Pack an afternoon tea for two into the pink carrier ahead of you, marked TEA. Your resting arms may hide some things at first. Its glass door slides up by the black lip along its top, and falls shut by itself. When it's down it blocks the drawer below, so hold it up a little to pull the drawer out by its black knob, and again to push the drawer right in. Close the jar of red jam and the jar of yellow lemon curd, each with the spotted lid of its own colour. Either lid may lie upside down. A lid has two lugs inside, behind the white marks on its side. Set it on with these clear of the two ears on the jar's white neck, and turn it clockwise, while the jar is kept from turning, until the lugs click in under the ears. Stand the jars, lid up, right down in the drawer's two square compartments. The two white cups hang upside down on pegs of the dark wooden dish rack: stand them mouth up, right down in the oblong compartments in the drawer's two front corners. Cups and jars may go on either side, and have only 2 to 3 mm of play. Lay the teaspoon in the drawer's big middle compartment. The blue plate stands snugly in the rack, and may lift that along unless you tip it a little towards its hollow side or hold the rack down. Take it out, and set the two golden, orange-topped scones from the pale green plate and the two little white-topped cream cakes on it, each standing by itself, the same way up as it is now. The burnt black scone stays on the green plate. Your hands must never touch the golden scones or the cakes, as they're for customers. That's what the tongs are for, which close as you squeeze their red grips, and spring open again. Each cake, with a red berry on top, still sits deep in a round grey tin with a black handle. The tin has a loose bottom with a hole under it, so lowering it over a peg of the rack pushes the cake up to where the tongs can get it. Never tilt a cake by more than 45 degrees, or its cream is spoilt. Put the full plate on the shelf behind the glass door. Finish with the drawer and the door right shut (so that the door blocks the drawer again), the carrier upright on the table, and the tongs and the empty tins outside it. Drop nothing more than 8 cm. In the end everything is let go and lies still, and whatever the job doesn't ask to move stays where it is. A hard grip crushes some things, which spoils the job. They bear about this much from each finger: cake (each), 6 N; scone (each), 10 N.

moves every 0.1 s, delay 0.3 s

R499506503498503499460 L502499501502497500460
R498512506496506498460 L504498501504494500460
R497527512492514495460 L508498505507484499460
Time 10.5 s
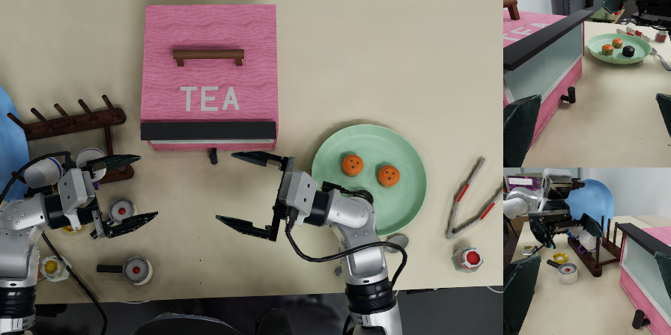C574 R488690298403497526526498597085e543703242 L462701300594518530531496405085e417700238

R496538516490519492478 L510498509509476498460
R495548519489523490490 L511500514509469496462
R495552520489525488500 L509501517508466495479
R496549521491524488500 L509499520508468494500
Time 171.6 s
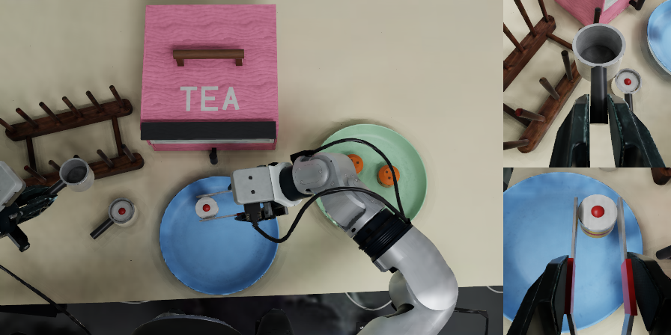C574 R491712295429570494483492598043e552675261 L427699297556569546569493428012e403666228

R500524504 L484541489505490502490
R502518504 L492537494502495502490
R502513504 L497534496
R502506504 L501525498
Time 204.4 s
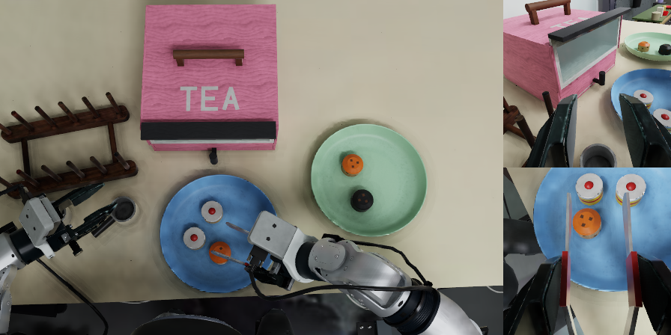C574 R501712279440577522547512587050e561680244 L448700296581517556557501418030e411694222

R561498544499537495500
R563503540499536494500
R563507535498535493500
R550512523497527494500
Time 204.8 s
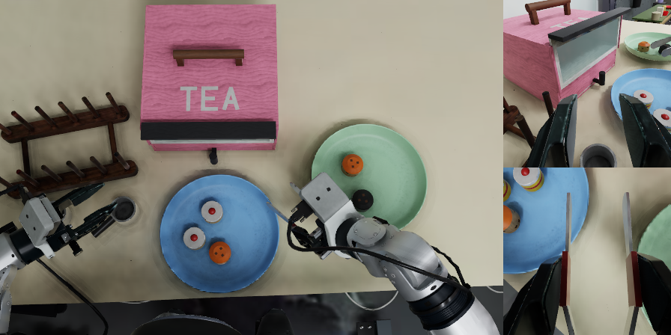C574 R518711291458582538575508565050e564673241 L448700296581517556557501418030e411694222

R535512515497519496500
R518507507498510498500
R509502505500505499500
R504499503
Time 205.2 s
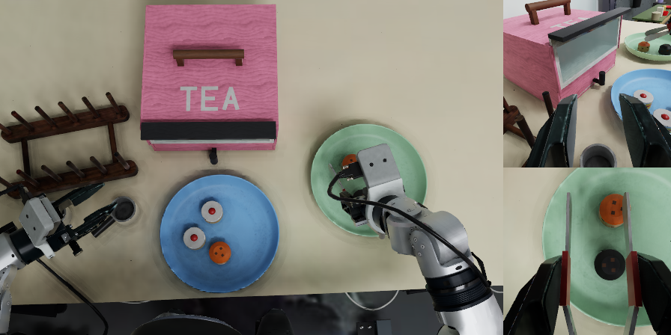C574 R541714303484586549596502528050e564673242 L448700296581517556557501418030e411694222

R502498502
R502498502
R502498502
R502498502
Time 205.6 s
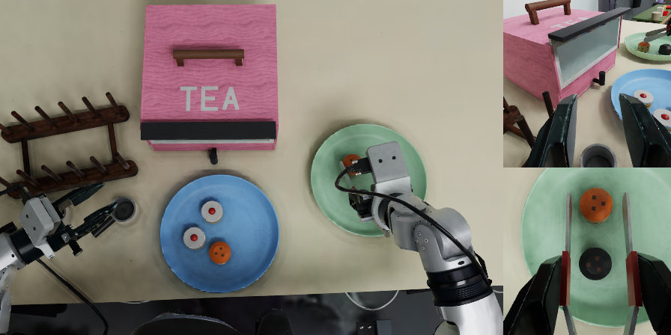C574 R544716304488587548598501522050e563673243 L448700296581517556557501418030e411694222

R501498501
R500498501
hold
hold
hold
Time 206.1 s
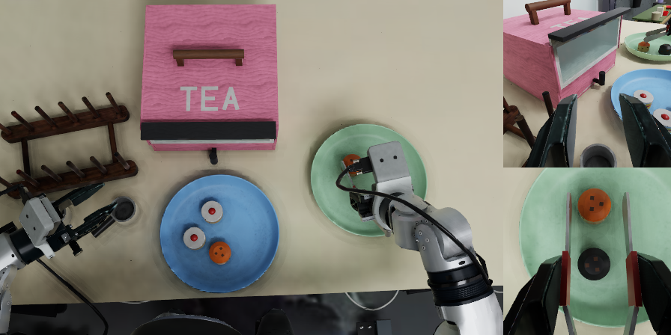C574 R544716304488587549598501521050e563673243 L448700296581517556557501418030e411694222

hold
R500505501
R499510502500498500500
R499516504500497499500
R499522504500496499500
R500521503500497499500
R501519503500497499500
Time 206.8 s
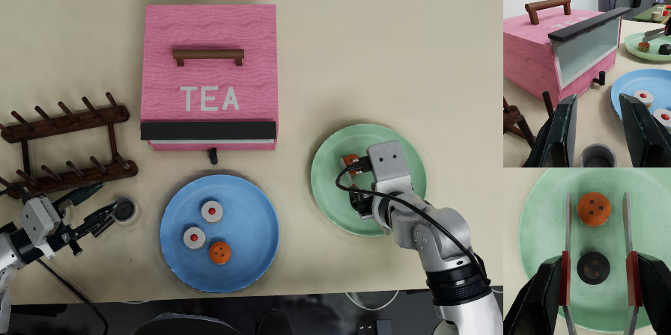C574 R544716305488586550598501522050e563674243 L448700296581517556557501418030e411694222

R501512502
R501509500
R500505499500500499490
R499504499
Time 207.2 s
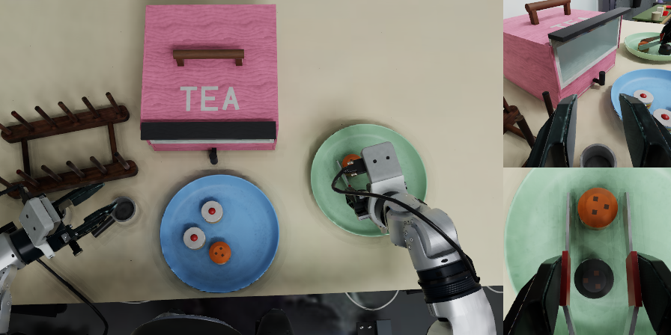C574 R544722306487586550597500526050e563676243 L448700296581517556557501418030e411694222

R499503499499499500491
R499501500499499500494
R500502499499500500495
R500502499499500500495
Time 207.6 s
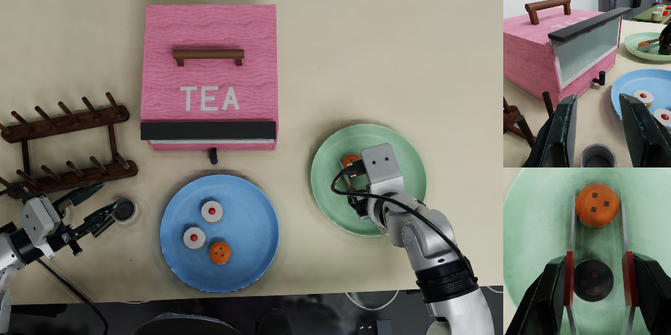C574 R544724306487586550596499526044e562677243 L448700296581517556557501418030e411694222

R499502498499500500505
R500502499
hold
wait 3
R500495500
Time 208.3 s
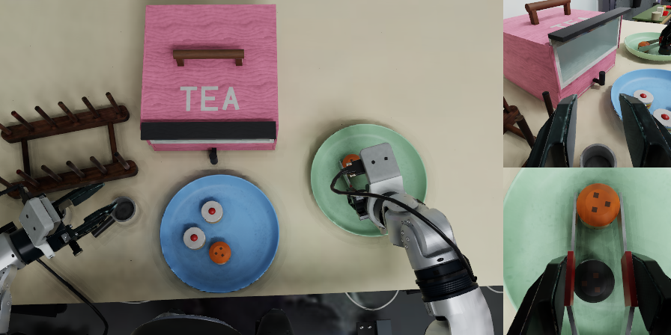C574 R544725306487586549596500527043e562677244 L448700296581517556557501418030e411694222

R500491500
R500480500
R500471501
R495468499502498501500
R491470496501495502500
R478477490503486504500
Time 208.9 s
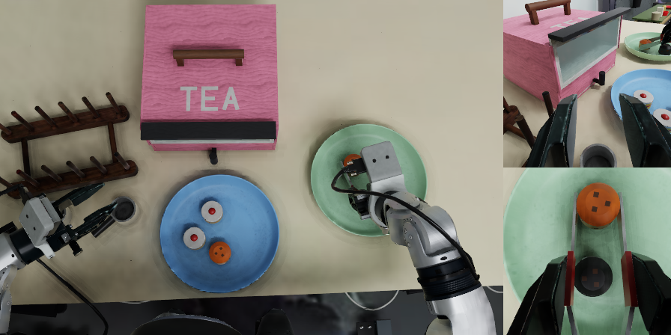C574 R544721306487587548596499527043e562676244 L448700296581517556557501418030e411694222

R468484484504478505500
R456492477506469506500e506490486
R451493476508465506500
R449496473509461505500
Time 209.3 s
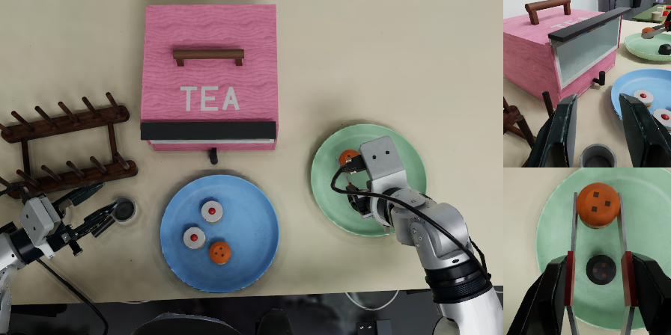C574 R539713304480586548593502536043e563671244 L448700296581517556557501418030e411694222

R449498472509460505500
R455499474510461503500
R457501474510462503500
R464507479509469502500
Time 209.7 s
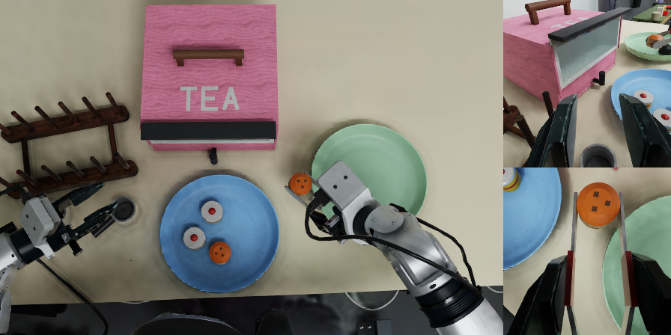C574 R522711295455580540570504571043e565669240 L448700296581517556557501418030e411694222

R470511485507476501500
R480518493504487500500
R487523498502494500500
R494526500
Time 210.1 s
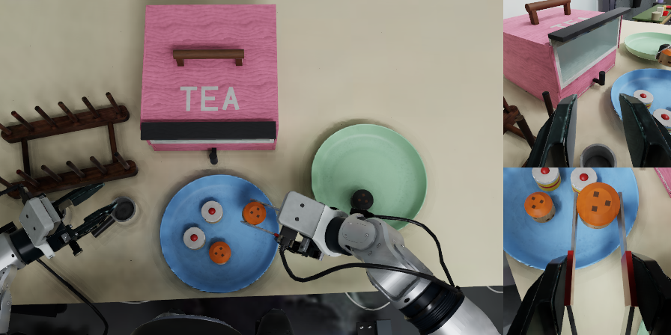C574 R508712287439575526536497593043e564672240 L448700296581517556557501418030e411694222

R498527501
R499521501
R499515501
R499507500
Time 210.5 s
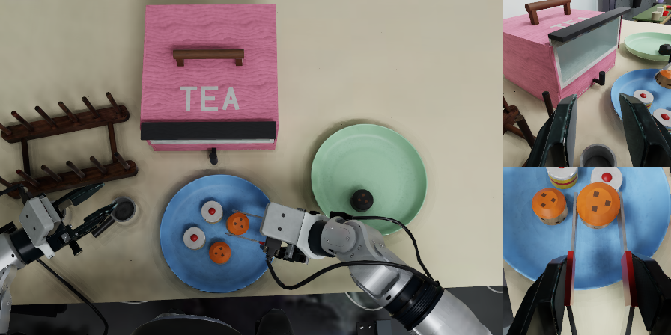C574 R503720286436574522528495596043e563677242 L448700296581517556557501418030e411694222

R499503499
hold
hold
hold
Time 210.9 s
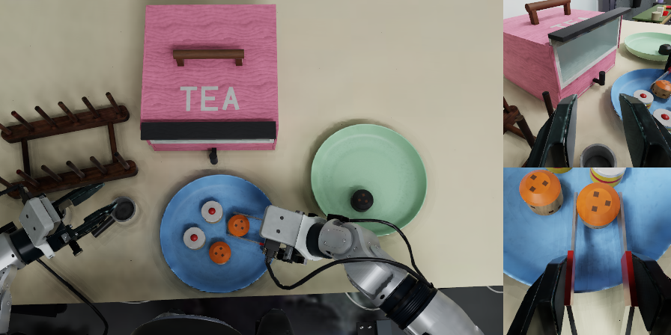C574 R503725286437574522528495596043e562680242 L448700296581517556557501418030e411694222

hold
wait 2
R500501500500499499500 L502501498503503504483
R500502500499499498500 L504502495505505507483
R500502500 L509506489510510515491
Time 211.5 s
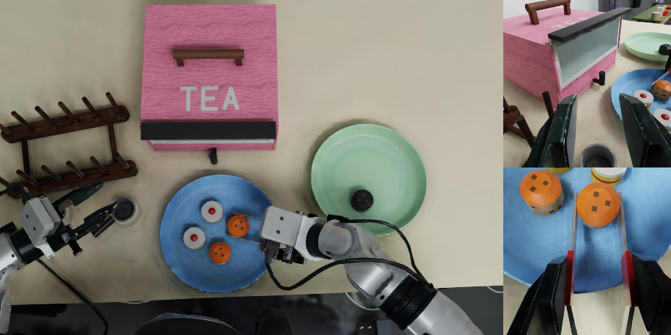C574 R503725286437574522528495596043e562680242 L448700296581517556557501418030e411694222

R501502501 L513510485513514522500
R501501501499501499514 L516514481516518527500
R501501501500501499505 L517516479517520529500
L516518479517521529500
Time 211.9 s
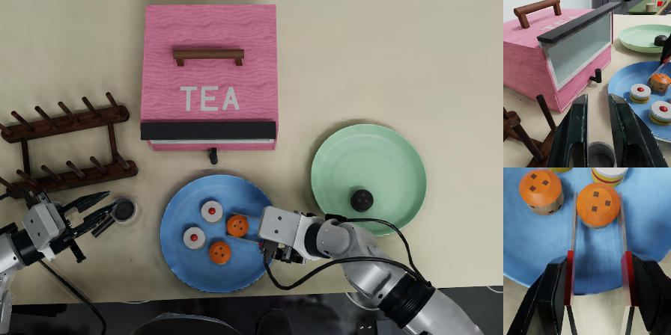C574 R503725286437575522527494596043e562680243 L449701294583521552550512414014e411693222

R501501499499500500494 L516519479517522530500
R501496499 L514519480516522530500
R501491500 L514519481516522530500
R501479500 L513519482516522529500
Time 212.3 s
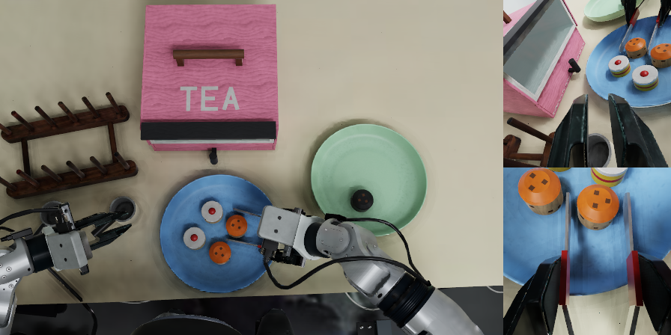C574 R503726286438575522527494596051e561680243 L454706287584539538521543412014e410692222

R499468500501500500506 L512520482516522529500
R503467504501503499500 L511520483517521529500
R507470507501507499500 L510519484517521529500
R522480518502518497500 L509517485517520528500
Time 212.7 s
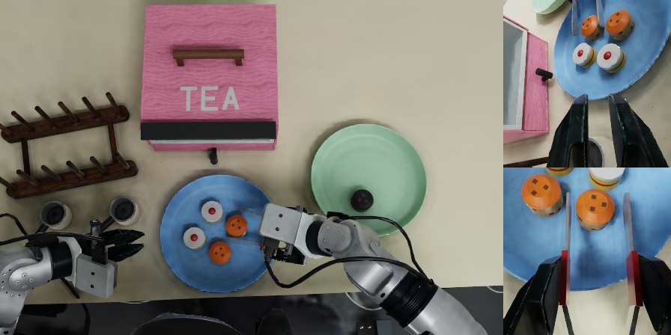C574 R504722287438576522527494596051e562678243 L458713280575560527480560422014e408690223

R534487527504526495500 L508516485516519528500
R550492531504534497500 L506513488512514522500
R561494532505539499500 L504510492509510516500
R570493528506540502500 L501506496504505508500
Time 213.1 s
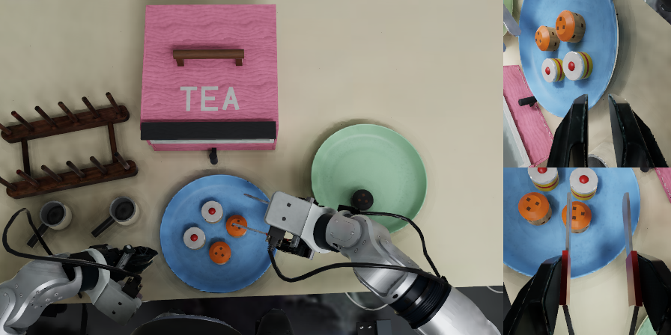C574 R507713289442577528535493593050e563674244 L461718275561575525447562442014e408689224

R573489525509539504500 L500504498502503504500
R575489520511537507500e505500465 L500502499e503505500
R576487520514536508500e502509468 Le503506499
R579488516516536508500
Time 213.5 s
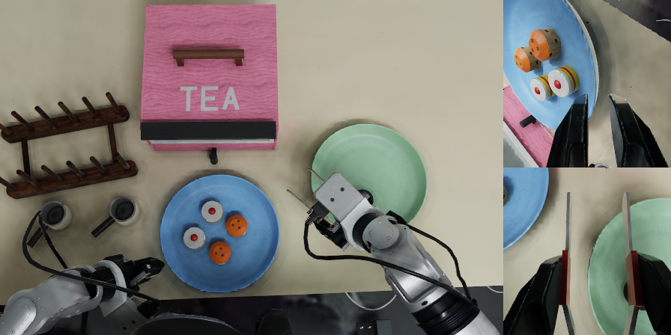C574 R530714297466578553575489565050e566671234 L463721272549583527428556459014e408689226

R582491511517536507500
R578501504516534507500
R574507500515532506500
R557516497511525504500
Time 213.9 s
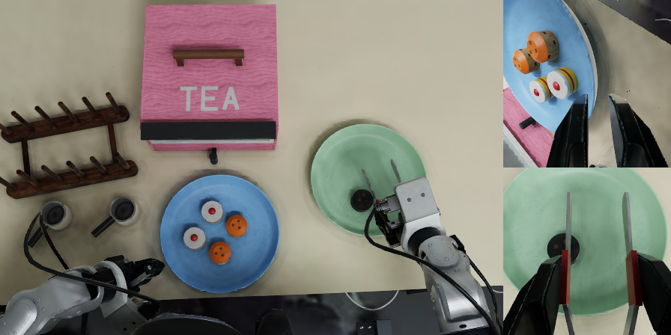C574 R556715299487569571597493525050e566674223 L463722272549583527427556460014e408690225

R542522495507519502500
R524526496504510500500
R513528497501505499500
R506522499
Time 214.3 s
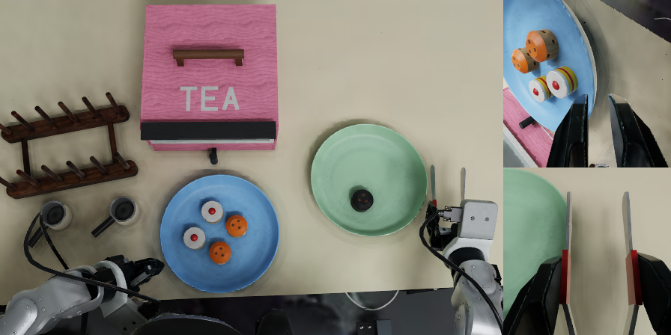C574 R578720298509557582599501489050e562683217 L463722272548583527427555460014e408690225

R503516499
R503508499
R502503499
hold
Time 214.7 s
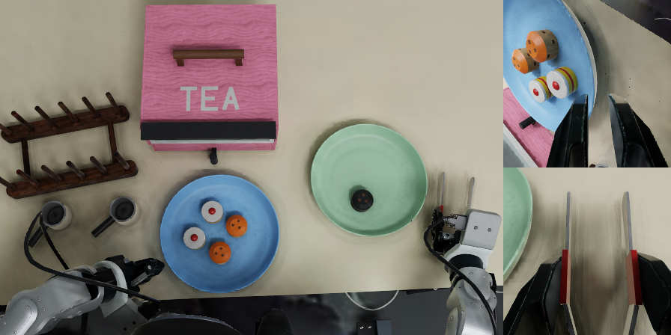C574 R582729298515555582598502481050e560689218 L463722272548583527427555460014e408690225

hold
hold
hold
hold
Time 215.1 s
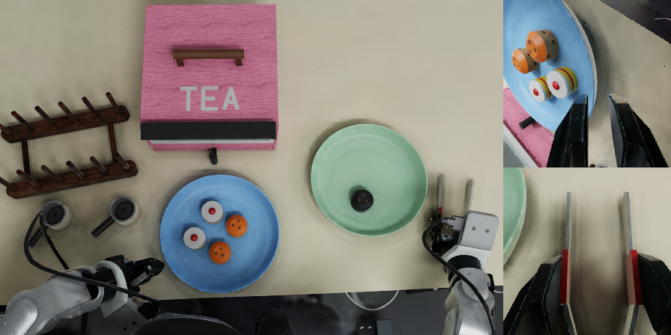C574 R583731298515556582598501481050e560689218 L463722272548583527427555460014e408690225

hold
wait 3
R501499500500500499520 L502504502
R501499500501500499520 L505508505
R500499500501500500511 L507514507
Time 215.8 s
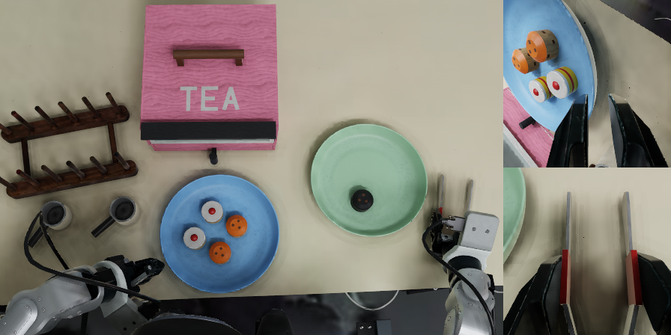C574 R583731297515556582598501482050e560689218 L463722272548583527427555460014e408690226

L509518508
R499498496 L508518508
R498496492 L507516507
R497490486 L504511504
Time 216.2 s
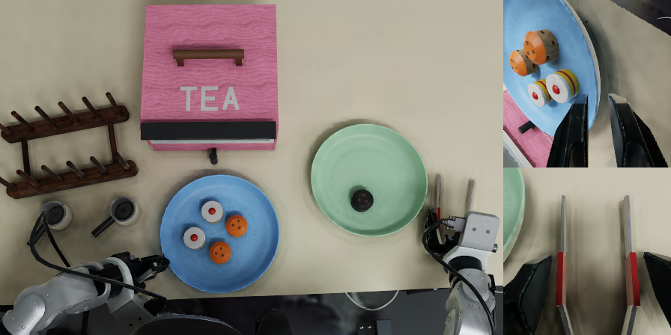C574 R583730297515555582598500482069e560689217 L465725274549583527427556461014e410693227

R495483482 L503506502
R487475488505496501460 L501502501501500500487
R479470497509492503460 L501500501501500500487
R463469511514487504460
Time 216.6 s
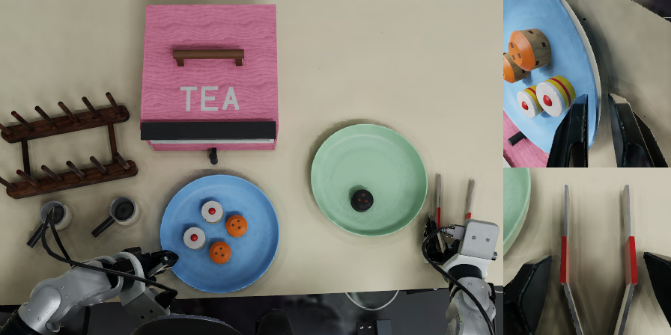C574 R582730293515556581598500482069e560688214 L467730276548583527427555460014e412696230

R451471519517484505464
R440476522518482506477
R435482521516481505495
R432484520514480504500
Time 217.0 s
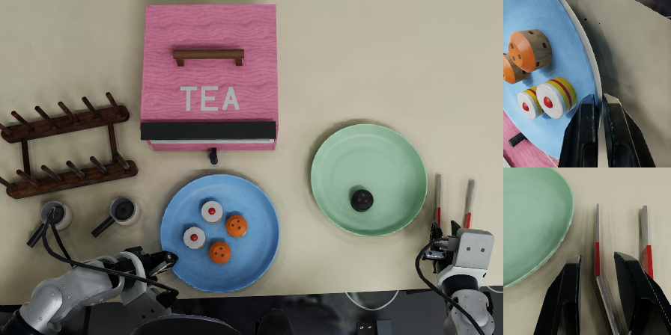C574 R573721293505548588600504493015e559685209 L468730276549583527427556460004e412696230

R431485518514480504500
R430486516513481504500
R430486514513482504500
R429484513512482502500
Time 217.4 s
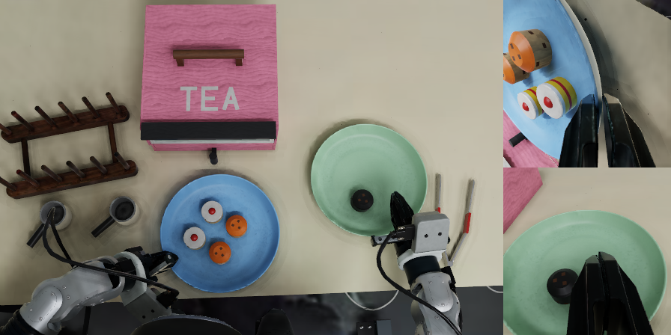C574 R551713302482528594598508517000e557691212 L468730276549583527427556461004e412696230

R430484512511482502500
R432484510511482502500
R435485509510484502500
R450490506507488501500
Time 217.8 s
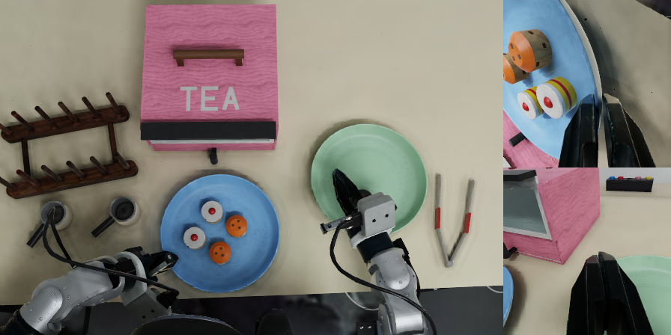C574 R530707308463514592593507537000e554697219 L468730276549583528427556461004e412696230

R462494503504491500500
R479499500501495500500
R489500499
R494501499
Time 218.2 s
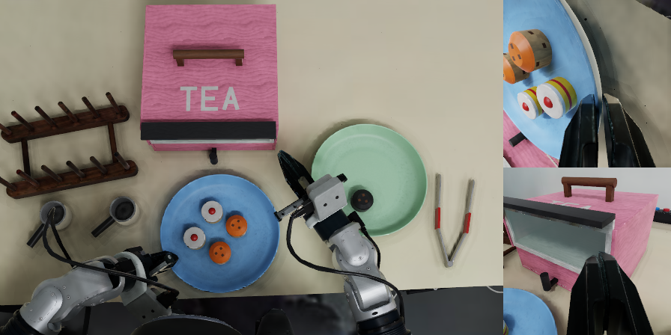C574 R508700313445500583583502555000e550702229 L468730276548583528427556461004e412696230

R495499500e495504500
R495499500
R496498500
R497498499
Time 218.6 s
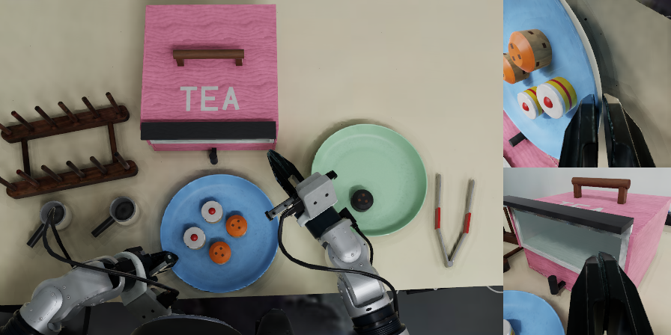C574 R505700314443501582582501557000e549702231 L468730276548583528427556461004e412696230

R497498499
R498499499
hold
hold
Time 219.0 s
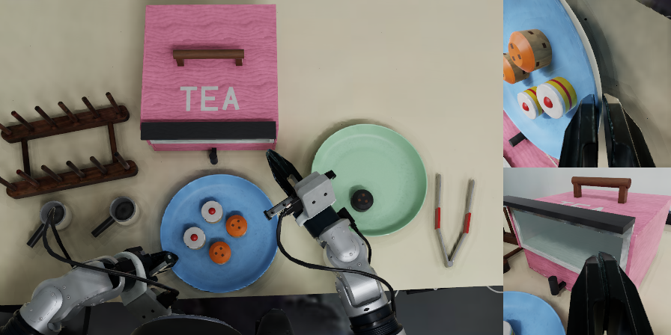C574 R504700314443501582582502557000e548703231 L468730276548583528427556461004e412696230

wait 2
R497499504
R493499509
R489499515 L500496500
R487503519 L500492499
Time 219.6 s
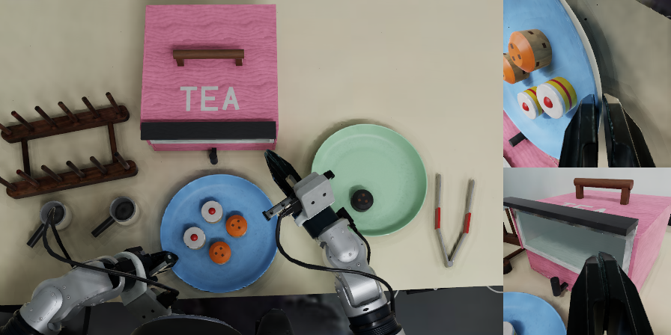C574 R504700314442500582582502558000e547703232 L468730276548583528427556461004e412696230

R491497515 L500483499
R496491509 L502476499
R499479504 L505469502500499496497
R500470502 L507465504501499495497
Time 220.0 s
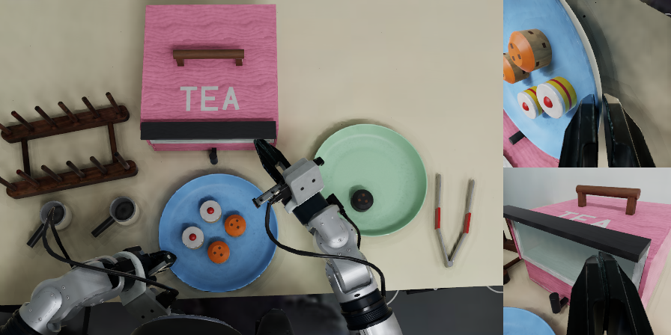C574 R499698319441500581581501559000e545703237 L467729276546584528426554460004e412696230

R501464501 L505465509501495496497
R501464500 L504467513500493497497
R501470500 L503476519500489496497e498490523
R502476500 L503484523499486496497e499489523
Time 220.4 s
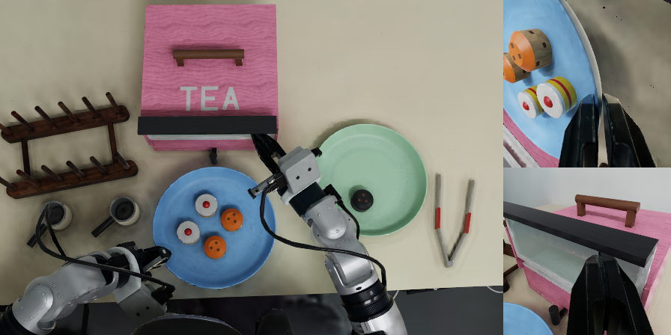C574 R498692320442501581581501558000e546702241 L466720277545585529426553459004e411694234

R502486501 L503493520499487497497
R502492501 L505496517499490496497
R502495502 L501500510500494498497
R502495502 L500498507501497498497e498495503
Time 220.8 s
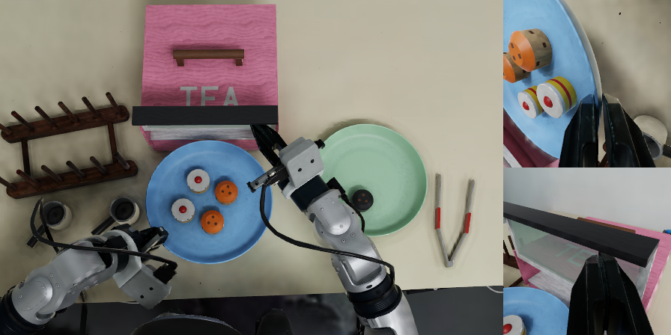C574 R498684320442501581581501558000e547699244 L466712283541585534431553451004e411691240

R502495502 L501497505e497494502
R502495502 L503496504
R502496502 L505496503502501497497
R502497501 L504496503502500498497
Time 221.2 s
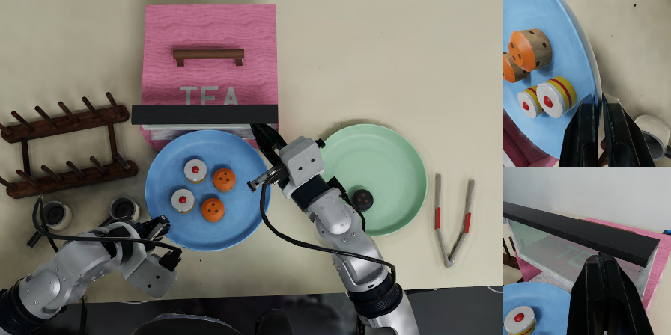C574 R498683320441502581581502559000e548699245 L466712286538585535436552444004e411691244

R502498501 L503497503
L502498502
hold
hold
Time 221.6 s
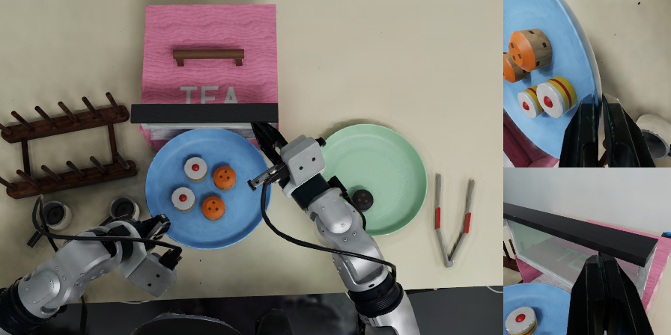C574 R499682320442501581581502558000e548699245 L467712287539584536437554444004e411690244

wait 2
L501500504500498499497
L502501508501496499497
L503501515502493499497
L502502520503490500497e505499513
